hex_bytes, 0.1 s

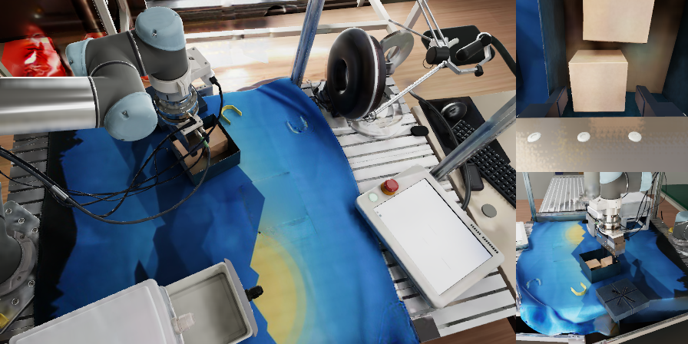R -137 741 456, 0 100 0, 60 0 -80, 69. Camera 815, 6 89 45, 100 -7 0

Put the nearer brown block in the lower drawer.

80080082A800800800666
